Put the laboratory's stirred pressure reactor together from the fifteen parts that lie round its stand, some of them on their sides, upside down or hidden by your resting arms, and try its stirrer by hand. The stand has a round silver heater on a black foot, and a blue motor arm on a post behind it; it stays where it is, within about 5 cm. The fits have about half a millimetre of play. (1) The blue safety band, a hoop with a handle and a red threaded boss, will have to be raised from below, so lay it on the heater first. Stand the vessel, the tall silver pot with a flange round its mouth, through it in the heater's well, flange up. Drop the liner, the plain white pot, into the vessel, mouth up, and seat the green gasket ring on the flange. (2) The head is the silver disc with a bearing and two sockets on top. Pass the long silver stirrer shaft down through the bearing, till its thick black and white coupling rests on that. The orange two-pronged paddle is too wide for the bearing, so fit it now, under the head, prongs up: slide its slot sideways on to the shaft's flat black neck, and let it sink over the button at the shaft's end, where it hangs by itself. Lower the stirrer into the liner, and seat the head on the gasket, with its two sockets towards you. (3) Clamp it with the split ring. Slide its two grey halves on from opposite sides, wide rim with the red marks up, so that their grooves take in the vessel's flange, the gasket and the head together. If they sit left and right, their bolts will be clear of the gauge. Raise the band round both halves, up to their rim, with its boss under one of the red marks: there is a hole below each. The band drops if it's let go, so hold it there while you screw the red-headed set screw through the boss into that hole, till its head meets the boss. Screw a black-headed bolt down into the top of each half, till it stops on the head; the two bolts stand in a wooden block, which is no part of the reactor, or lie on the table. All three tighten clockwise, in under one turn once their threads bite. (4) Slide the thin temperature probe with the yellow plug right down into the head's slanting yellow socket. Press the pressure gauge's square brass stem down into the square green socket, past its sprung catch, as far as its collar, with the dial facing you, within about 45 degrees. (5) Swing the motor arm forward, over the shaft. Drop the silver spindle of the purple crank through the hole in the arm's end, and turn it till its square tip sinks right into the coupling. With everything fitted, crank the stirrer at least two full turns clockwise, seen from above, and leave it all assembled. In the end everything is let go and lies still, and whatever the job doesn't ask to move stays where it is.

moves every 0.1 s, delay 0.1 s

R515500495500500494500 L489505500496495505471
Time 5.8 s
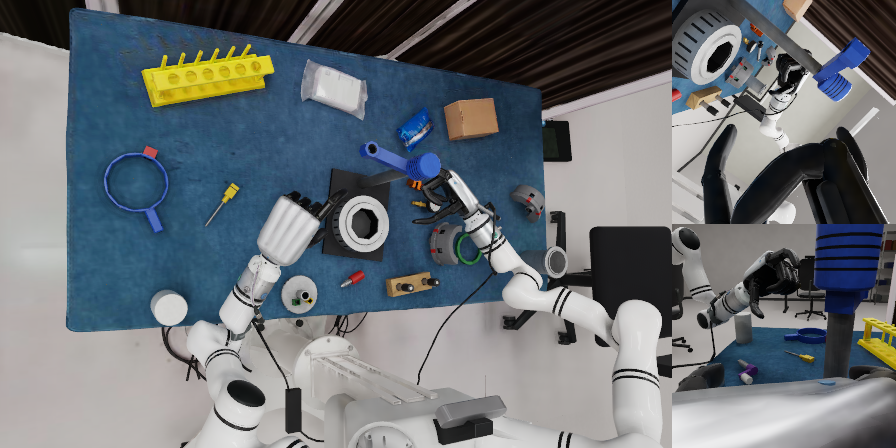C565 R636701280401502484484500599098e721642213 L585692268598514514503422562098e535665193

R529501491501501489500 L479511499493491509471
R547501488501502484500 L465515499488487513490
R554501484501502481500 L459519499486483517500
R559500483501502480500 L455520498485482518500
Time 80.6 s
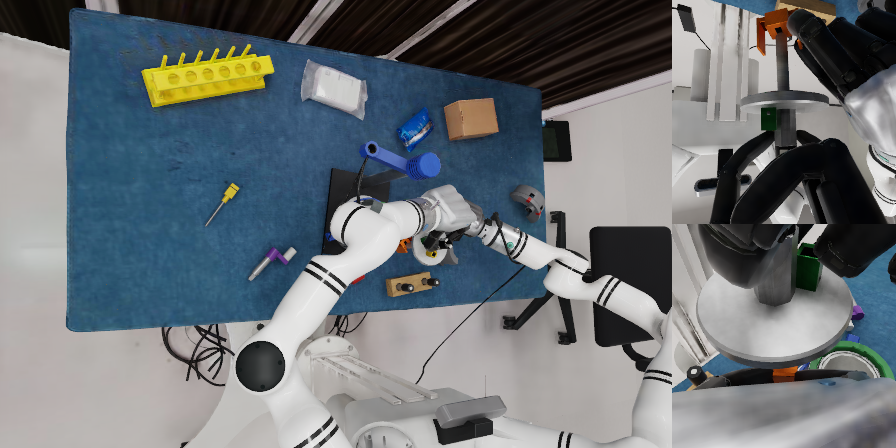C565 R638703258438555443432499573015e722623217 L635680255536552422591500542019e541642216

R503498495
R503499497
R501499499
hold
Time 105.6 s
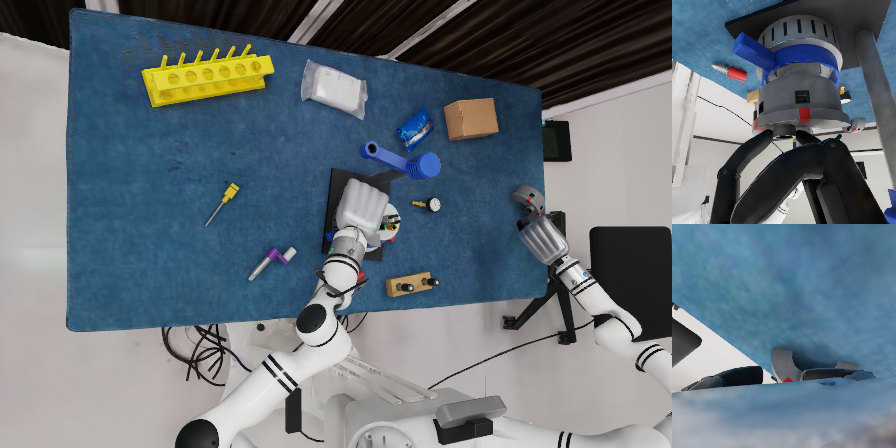C565 R743722267551583520431526567032e746627180 L608704267566570472542497591020e528662186

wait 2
L501500498
L501501496
L503501496
L505501498
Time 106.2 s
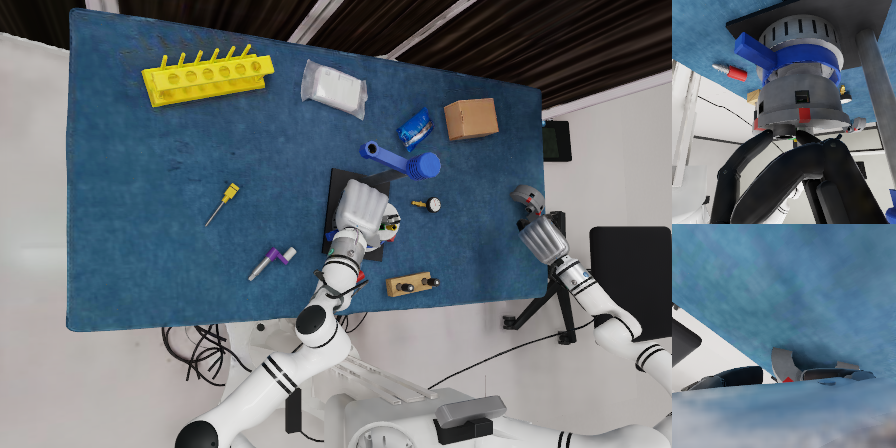C565 R743722267551583520431526567032e746627180 L609704266566569472542496591020e528662186

L506500500
L506500500
L507500500
L507500500
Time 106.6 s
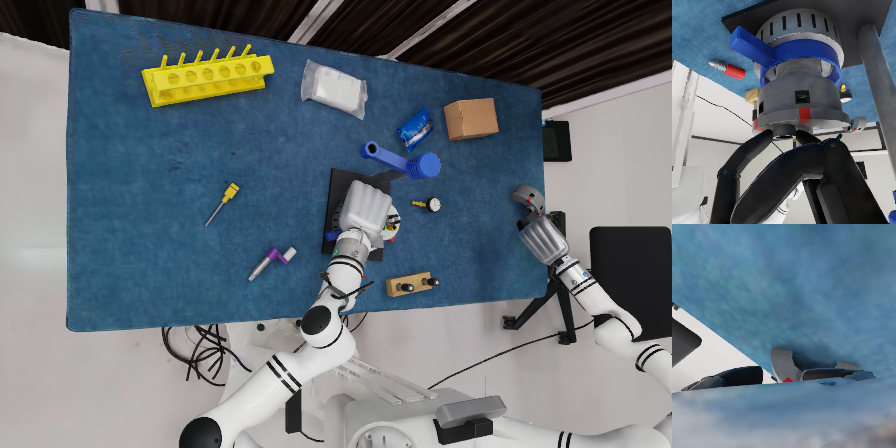C565 R743722267551583520431526567032e746627180 L611704266566570472542496591020e530664187

L507501500
L506501500
L506500500
L504500500
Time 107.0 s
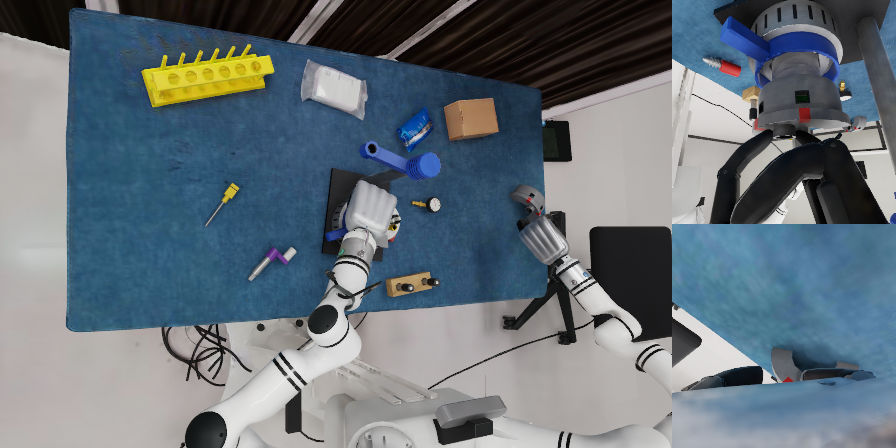C565 R743722267551583520431526567032e746627180 L613704266566569472542496591020e531665188

L500500500
L500500500
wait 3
R503504514
R505508525
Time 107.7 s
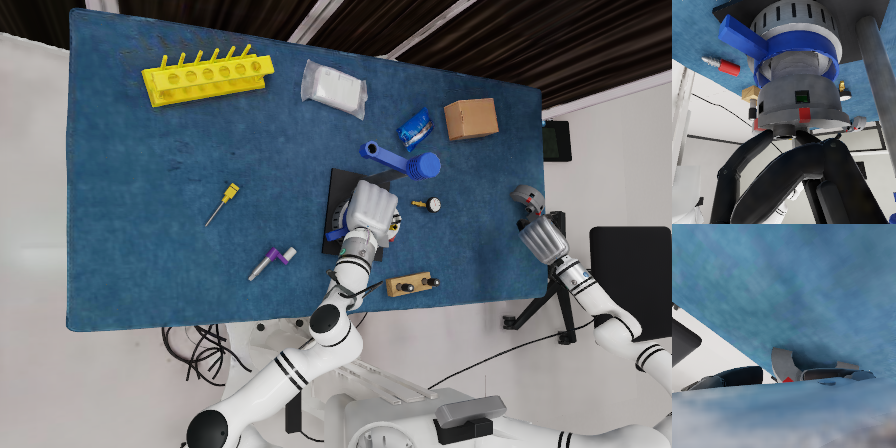C565 R743722268551584520431526568032e745628182 L613704266566569472542496591020e532665188

R504508527
R505510519
R506511513
R505511509
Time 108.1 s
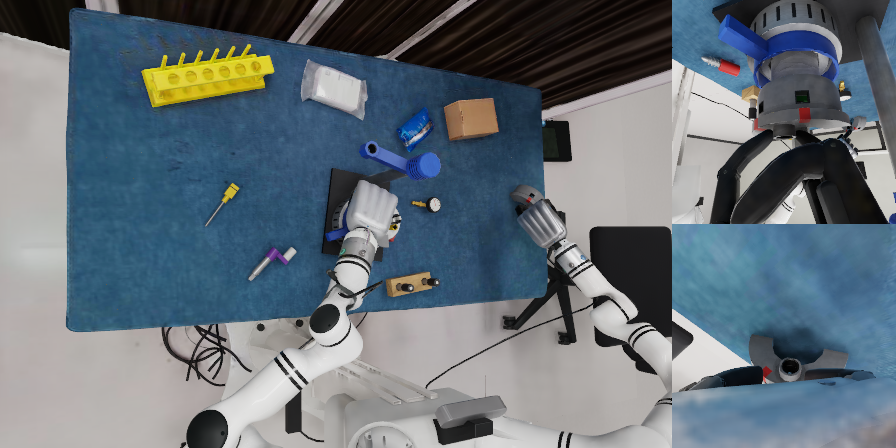C565 R746726277551584520431526568032e742632190 L613704266566569472542497591020e532665188

R503509507
R502506505
R502505503
R503506501
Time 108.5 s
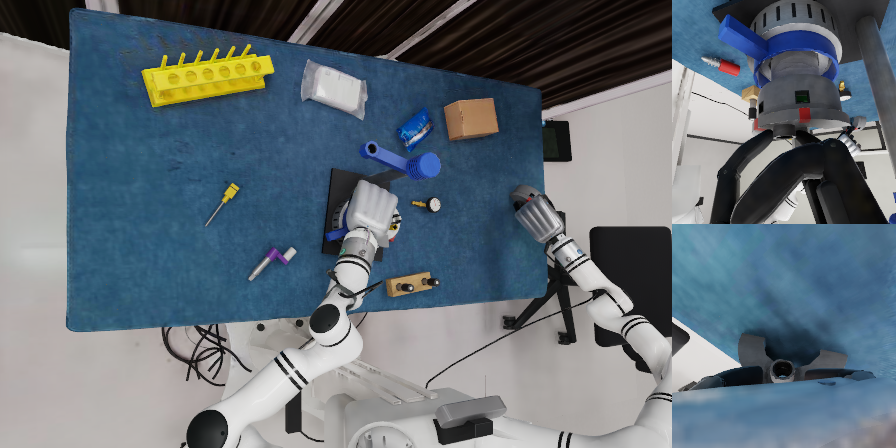C565 R747728280551583520431526568032e740636193 L613704266566569472542497591020e532665188

R503507501
R503508501
R503507501
R501504499
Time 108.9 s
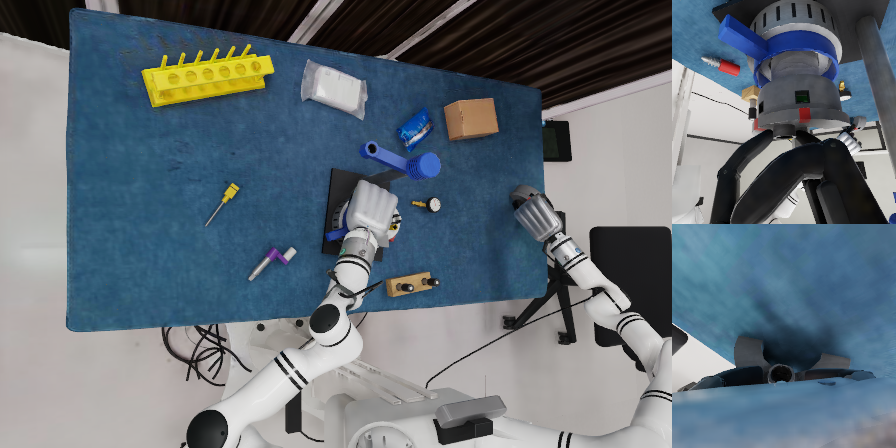C565 R748731281551583520431526568032e739638194 L613704266566569472542496591020e532665188

hold
hold
hold
hold
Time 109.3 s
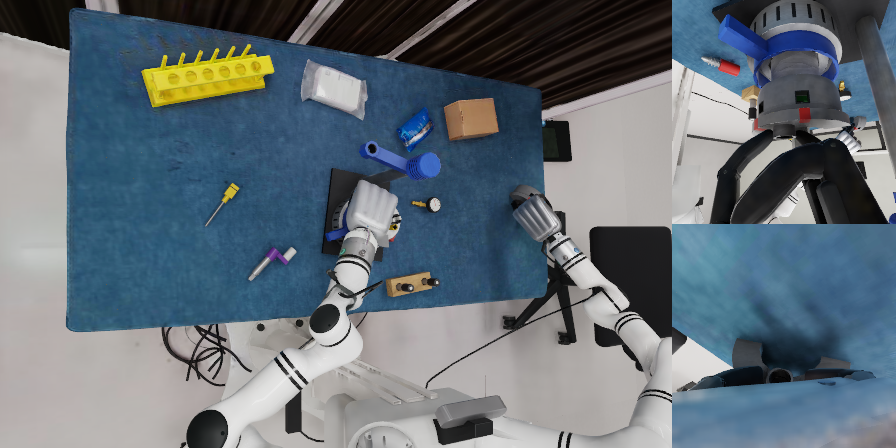C565 R748731281551583520431526567032e738639194 L613704266566569472542496591020e532665188

R501500499500501501465
R501500500500501501465
R501500500500500500485
R501500500500500499485
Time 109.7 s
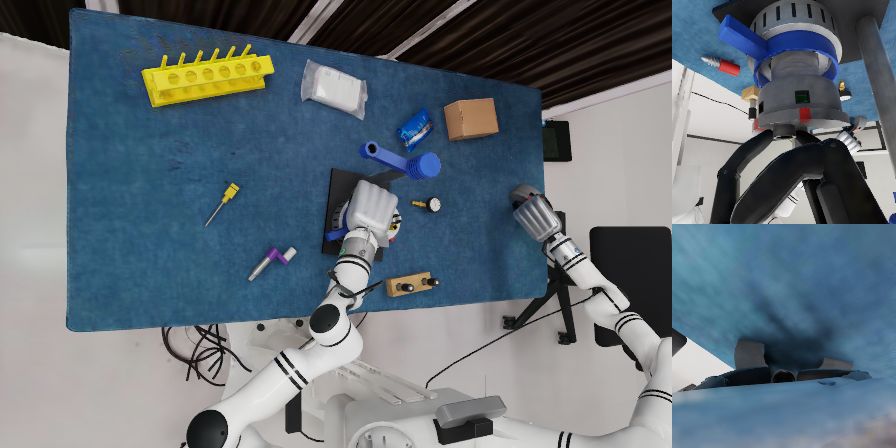C565 R748731280551584520431526568020e738639194 L613704266566569472542496591020e532665188

R500500500500500500485
R500493499
R500484500
R501475501
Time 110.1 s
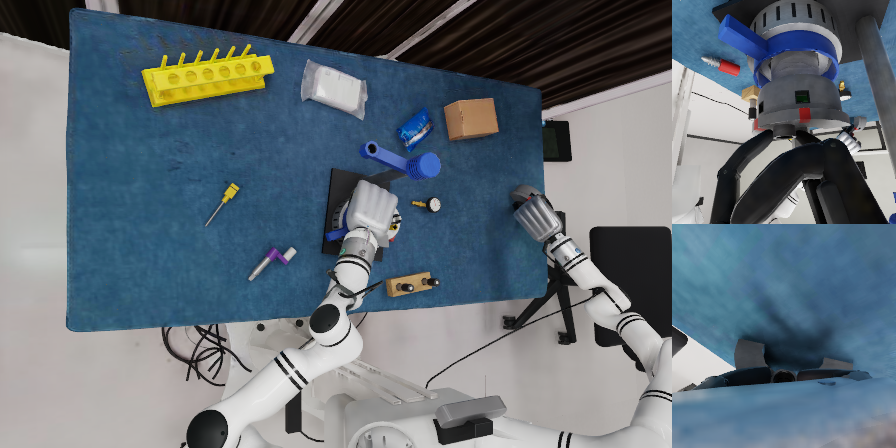C565 R748729280551584520431526567020e739636194 L613704266566569472542496591020e532665188

R501469502
R501480501
R502492501
hold
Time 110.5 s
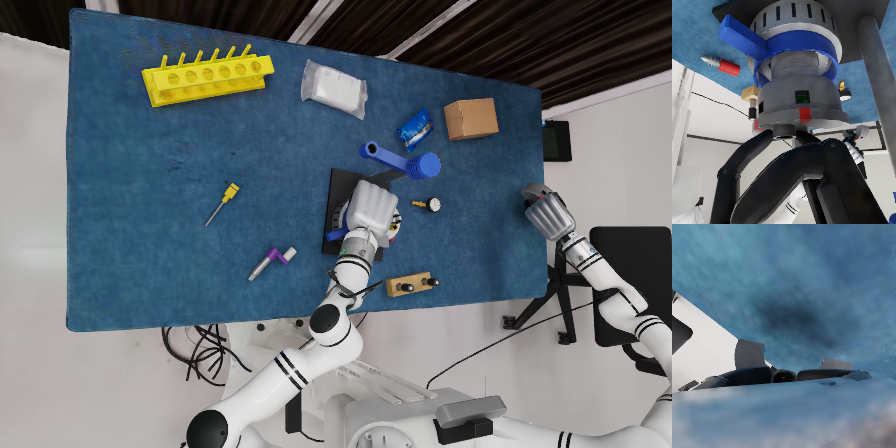C565 R748722280551584520431526568020e742628193 L613704266566569472542496591020e532665188

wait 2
R484496500498502506490 L500500500500500500519
R469494498495505512490 L500500500500500500519
R453489499493506518490 L495495502500500500515
R446487498491507521490 L490490505500500500505
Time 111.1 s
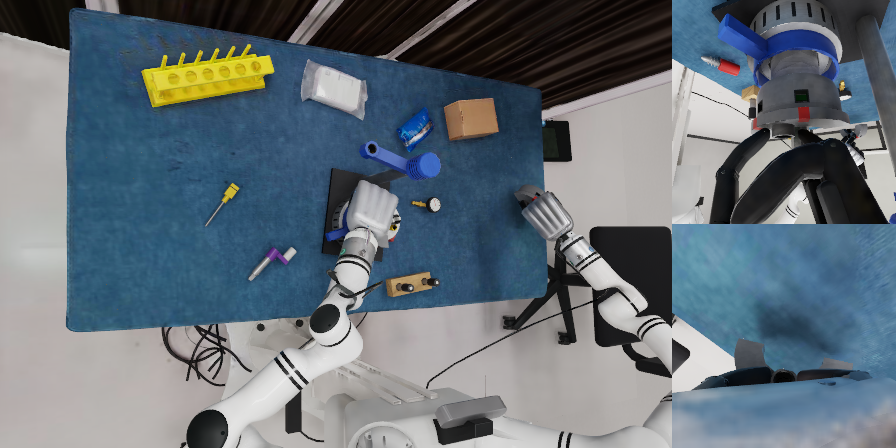C565 R738720278537592510432520571020e741624193 L613703266566569471542497591028e531664188

R441486498491507522490 L486482507499497500500
R440487497491508522490 L485478506498495501500
R439487497491508523490 L488473503494489501500
R438487497491508523490 L492469500489483501500e508486529
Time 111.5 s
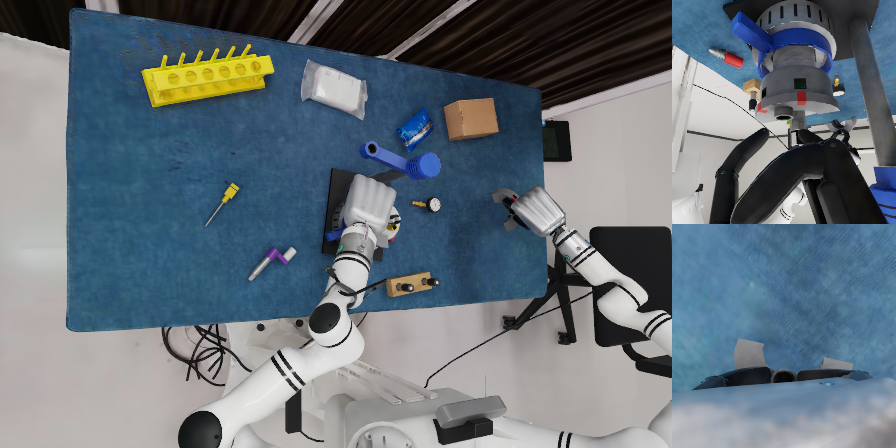C565 R713716276505600493437509577020e740618196 L608695268569567474534502594028e530660193

R440487497491508523490 L494477497489479500500e517491530
R439487497490508524490 L492486495491476500500
R438488497490508523490 L489505492495473497500
R437489496491507523490 L489518491500473494500
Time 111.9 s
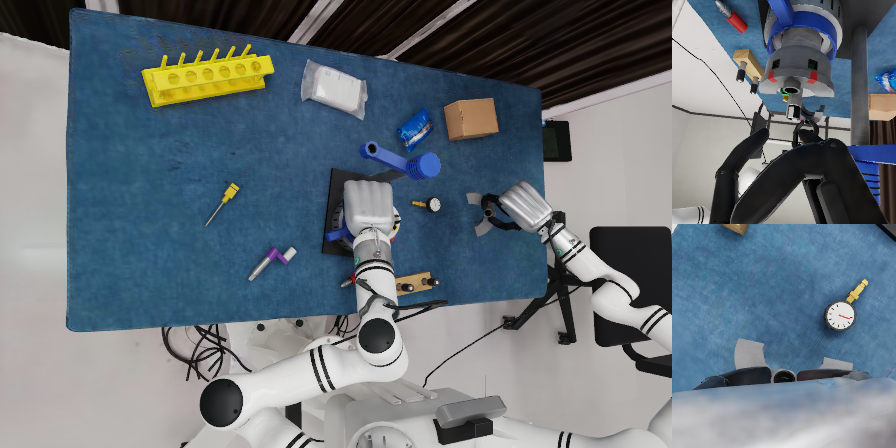C565 R689711274471594480446501584020e738618199 L605689266578562492500513599028e536661198

R436488495490508525490 L485531487503476490500
R437488495490508524490 L484534487508480488500e493528444
R438489495490508524490 L484542487510485487500e480515436
R438489494490509525490 L484550487510492488500
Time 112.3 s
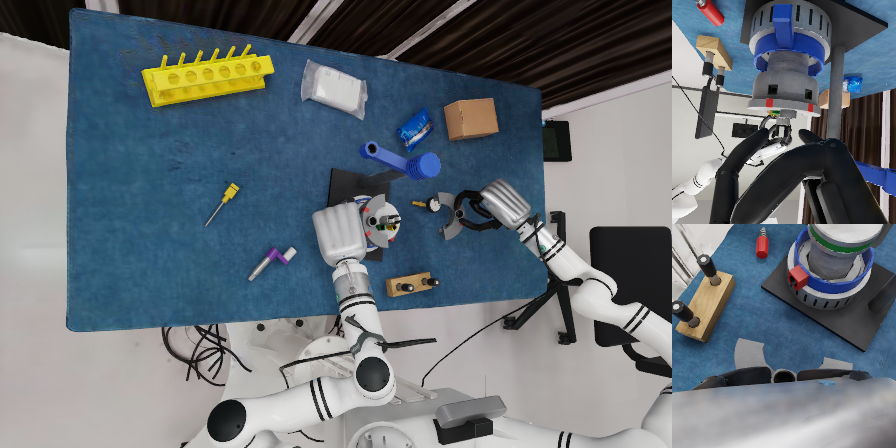C565 R664706272439575473457497590020e737625201 L601702262587545522472507596028e538672181

R445490494492507521490 L484549489508495490500
R450491495493506518490 L486545490508497492500
R464494497496503511490e487504517 L491534493506498494500e500501477
R474497497497501505490 L494527493504499497500e498499494
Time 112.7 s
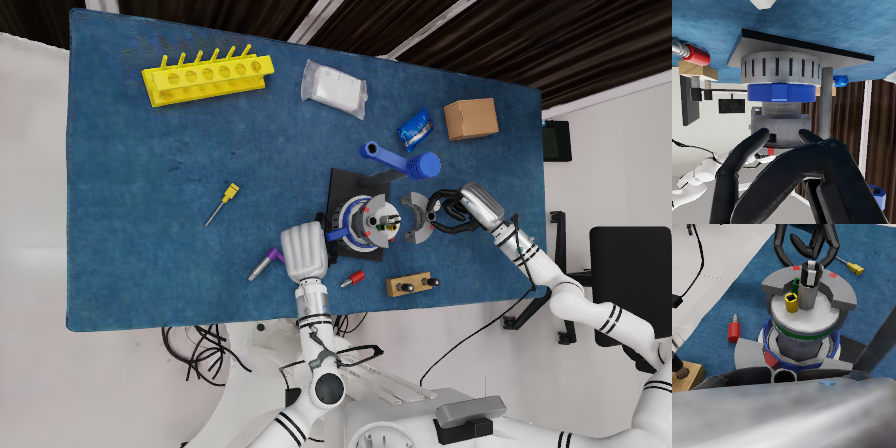C565 R646703270421555472465498594020e733632205 L596720258591528532466502594028e536674162

R486499499 L496514497504500500500
R490499499 L497508498
R496500500 L499502500
R497499500 L499501500e498499503
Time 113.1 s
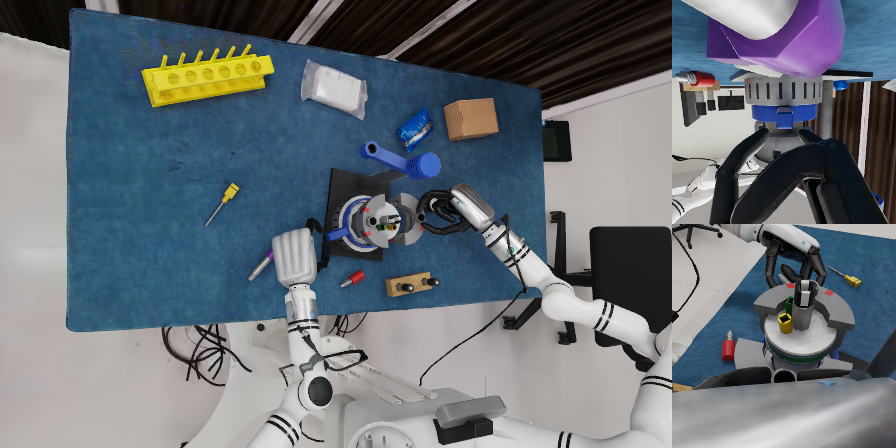C565 R642703269421554472466498594020e730631208 L595724257591526533466499594028e536674161

Le497498503
hold
L498500501
hold
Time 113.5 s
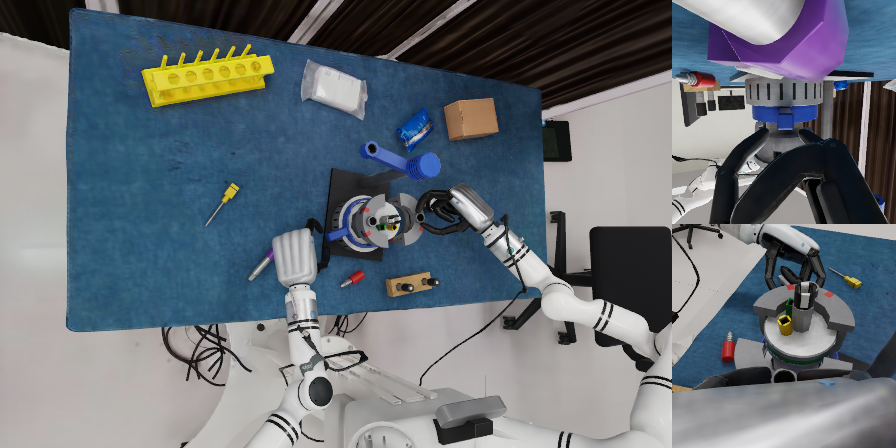C565 R642703269421554472466498594020e730632208 L595724257591526533466499594028e536674161

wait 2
R500499499501501501490
R501498499501502503490
R503498498500502503490
R503497499501503503490
R498498500
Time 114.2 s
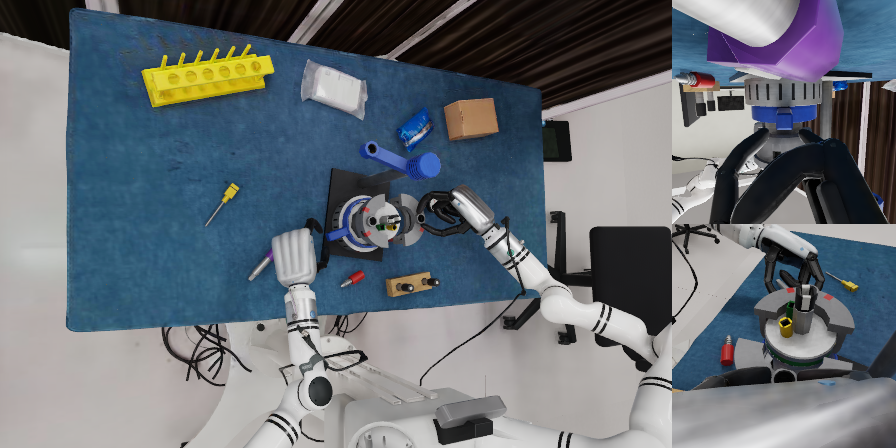C565 R642702269418551475468496595020e731633207 L595724257591526533466499594028e536674161

R494499500
R494499499
R494499499
R494500499
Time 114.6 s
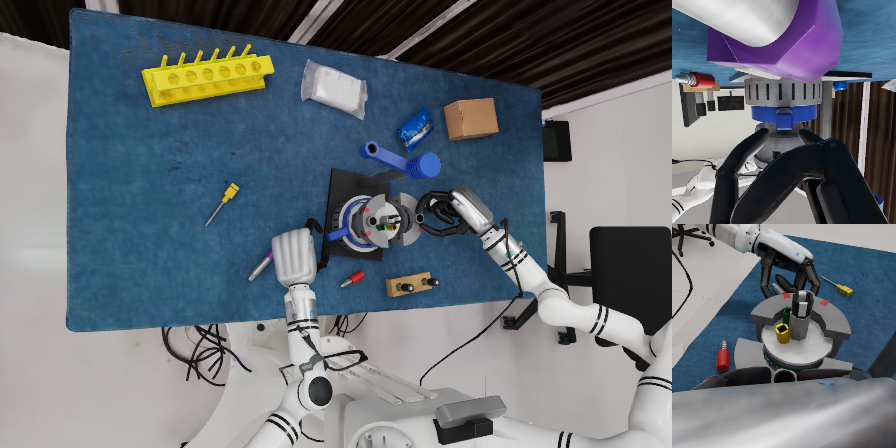C565 R640702269417551476469495595020e730634208 L595724257591526533466499594028e536674161

R494500499
R493500499
R493500499
R494499499
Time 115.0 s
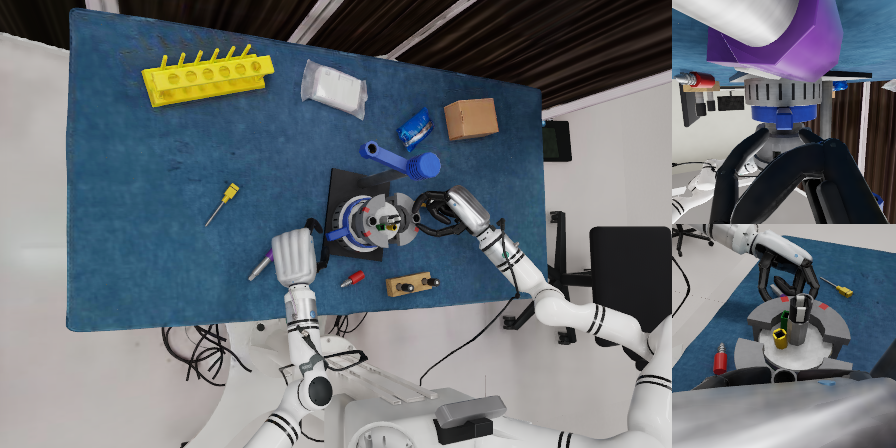C565 R638702269417551476469495595020e729634209 L595724257591526533466499594028e536674161

R494500499
R493500499
R493500499
R494499499
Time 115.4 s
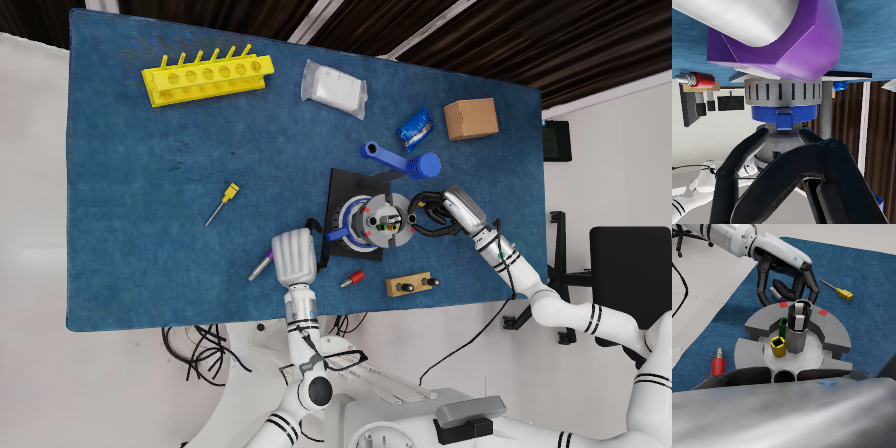C565 R635702268417551475469495595020e727634211 L595724257591526533466499594028e536674161

R493499500
R494500499
R494500499
R493500499
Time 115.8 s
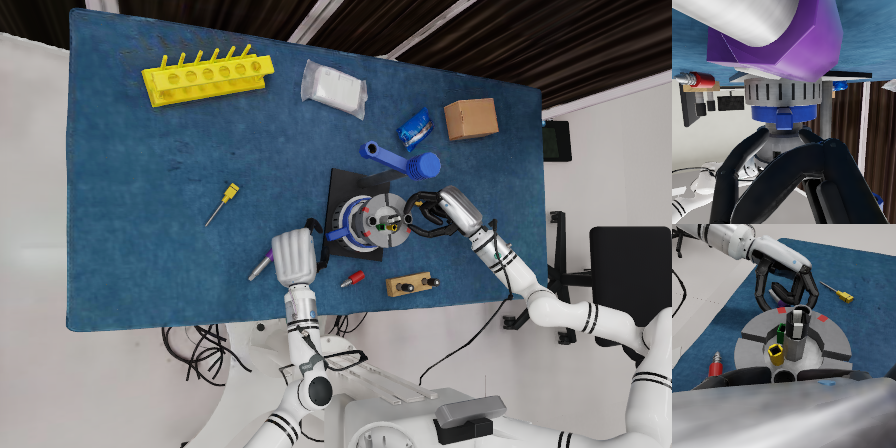C565 R633702268417551476469495595020e726634212 L595724257591526533466499594028e536674161

R494499500
R497499500
hold
hold
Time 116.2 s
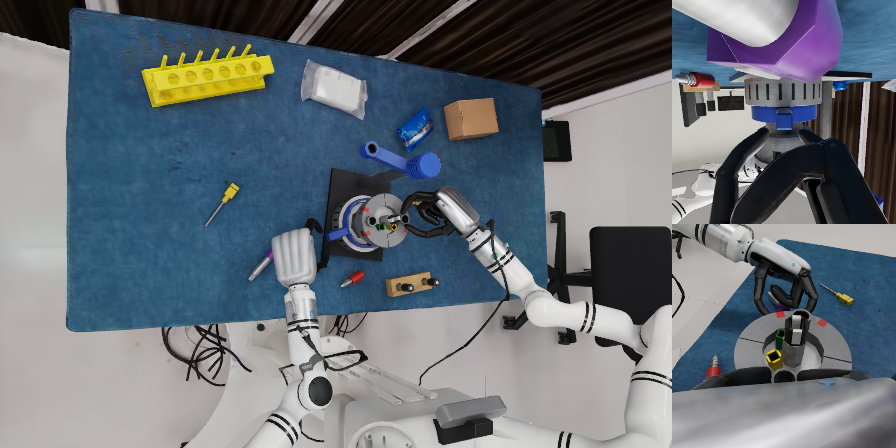C565 R632702268417551475469496595020e725634213 L595724257591526533466499594028e536674161

hold
R500500500500500500522
R500500500500500500522
R500500500500500500515
R500500500500500500505
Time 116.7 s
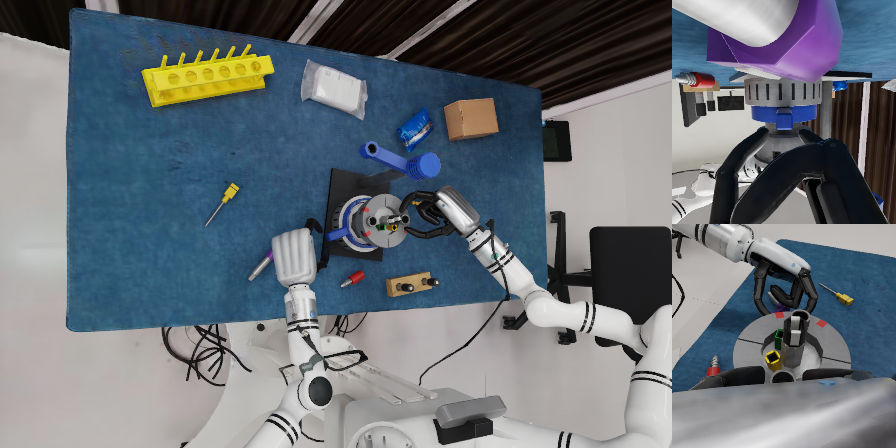C565 R632702268417551476469495595030e725634213 L595724257591526533466499594028e536674161

hold
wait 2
R506497501
R512493503
R517489500502499501500
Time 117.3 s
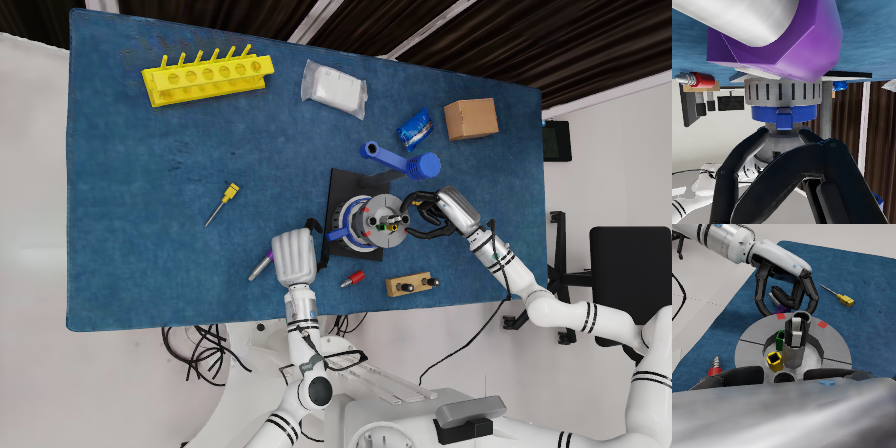C565 R633701268417550475469496595031e727634211 L595724257591526533466499594028e536674161

R516487495505499502500
R508489476511498505500
R498489460516496508500
R490495449518495509500
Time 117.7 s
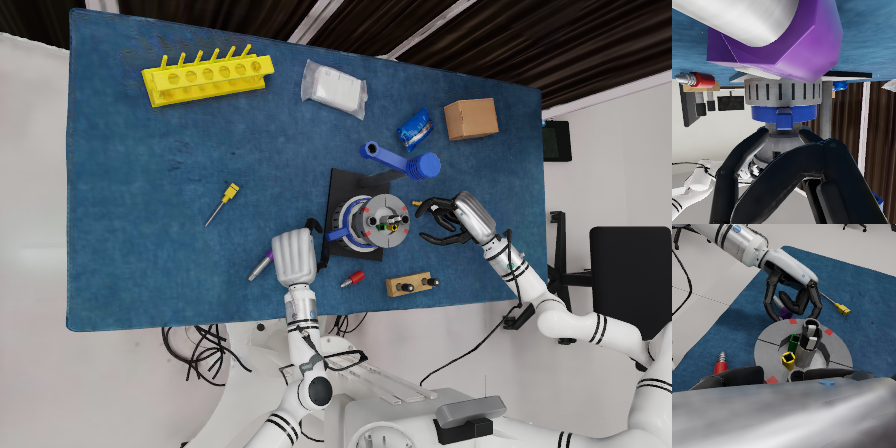C565 R636695260415548479465479591031e733640201 L595724257591526533466499594029e536674161

R488499448519495508500
R483517452516496500500
R480532459513498493500
R479540466508499489500
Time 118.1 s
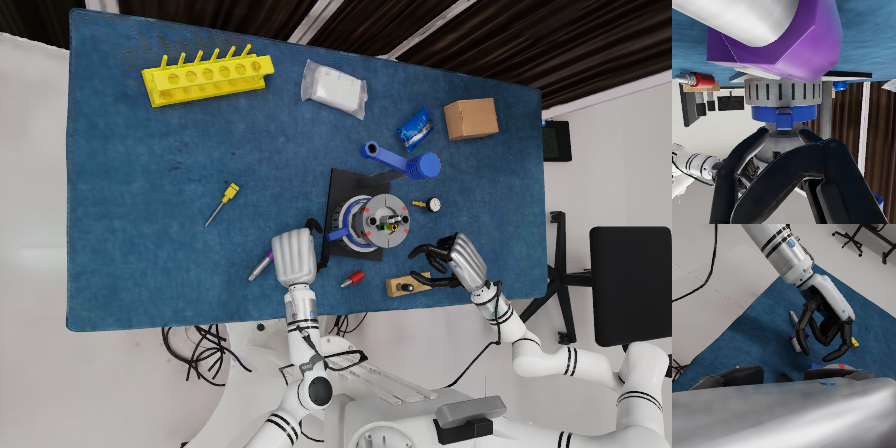C565 R630701241416553486459457580031e733655189 L595724257591526533466499594029e536674161

R481544473505499486500
R489544489497500483500
R497542501491501480500
R500531508490502484500
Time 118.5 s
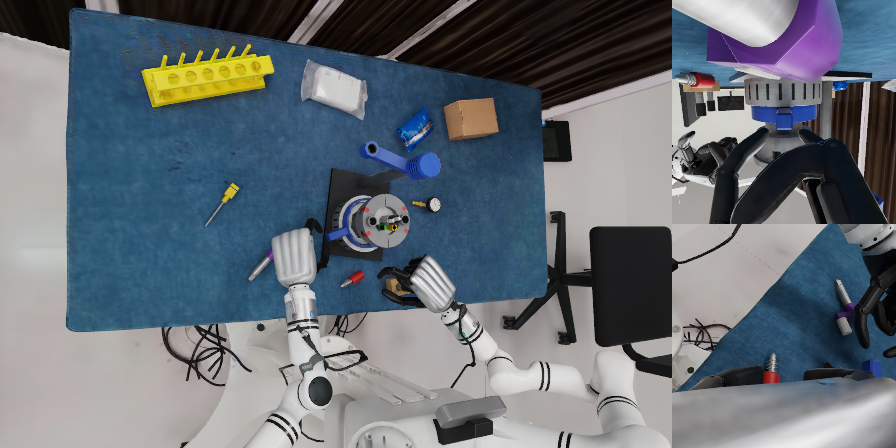C565 R627720236434574487448469580031e727664185 L595724257591526533466499594029e536674161

R499525507490501487500
R499519507493501490500e491498523
R498513506494501493500
R500509504497500494500
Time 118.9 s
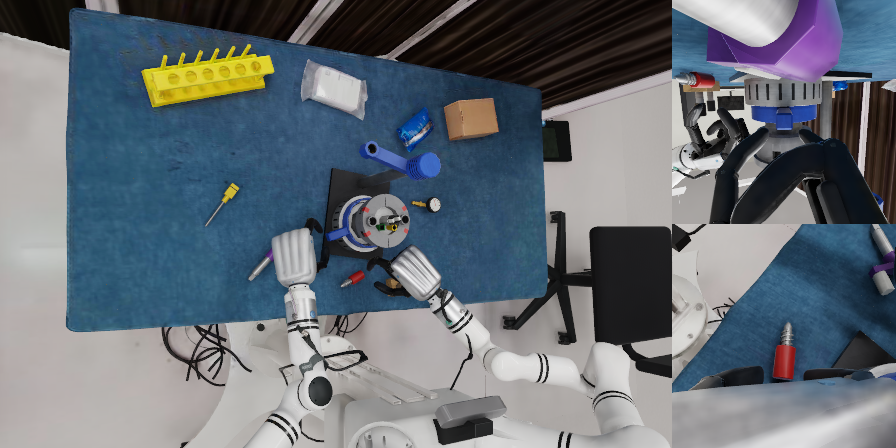C565 R627729239447582479446487583031e724664190 L595724257591526533466499594029e536674161

R499505502498500497500
R499502502
hold
hold
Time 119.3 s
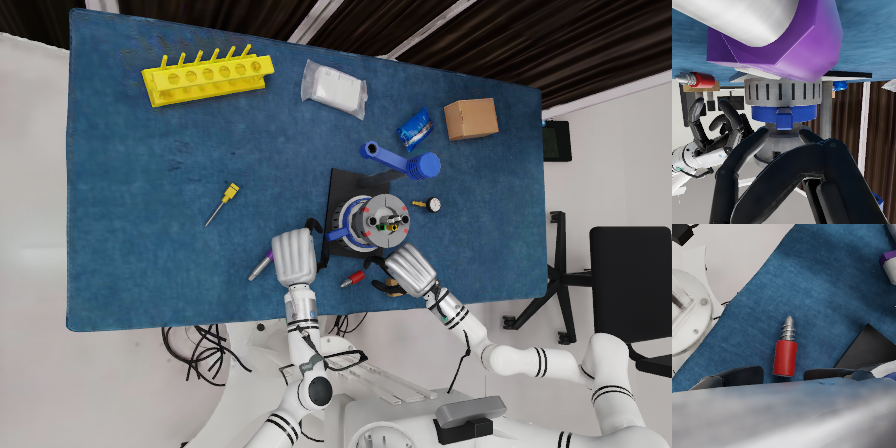C565 R627730239449583478446489583031e722664193 L595724257591526533466499594029e536674161

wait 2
R497507499
R494512497
R493513495
R495508496
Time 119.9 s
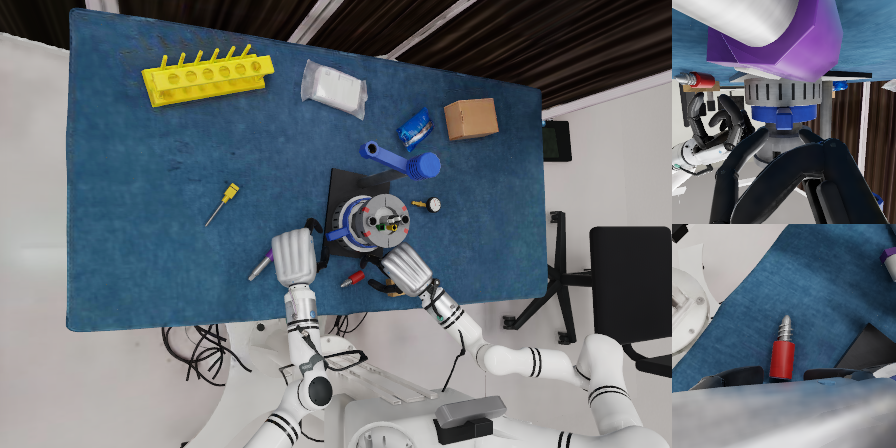C565 R625733239449583478446489583031e720666193 L595724257591526533466499594029e536674161

R496507497
R497507497
R497508496
R496508497
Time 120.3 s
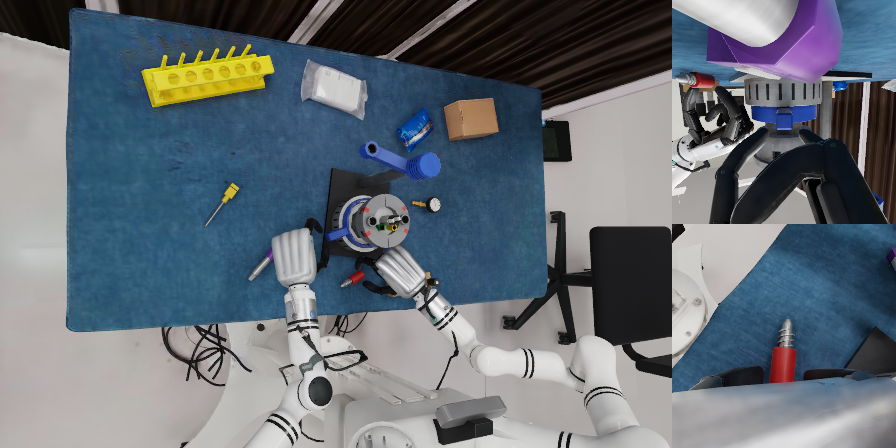C565 R624735238449583478446489583031e718668192 L595724257591526533466499594029e536674161

R496508497e494502505
R496507497e494501506
R498504498
R499502498
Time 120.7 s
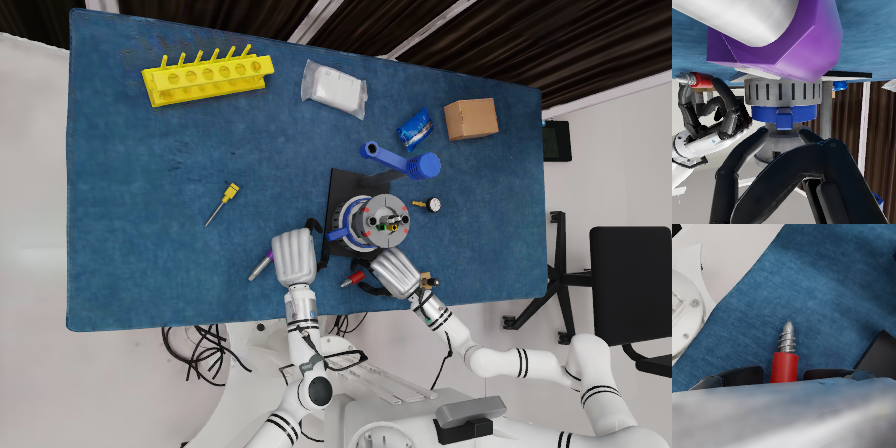C565 R623738237449583478446489583031e716669193 L595724257591526533466499594029e536674161

hold
hold
hold
R500501499500500500466
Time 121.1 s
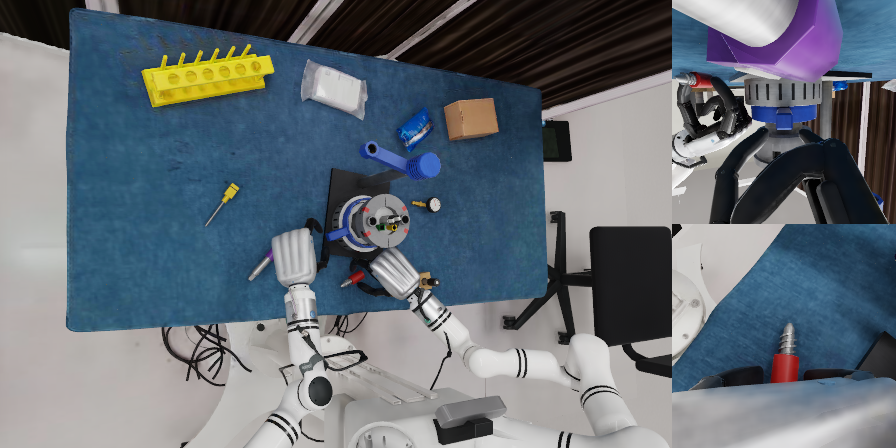C565 R623738237449583478446489583031e716669193 L595724257591526533466499594029e536674161

R500501500500500500466
R500500500500500500486
R500500500500500500486
R500500500500500500486
R500492500
R500484500
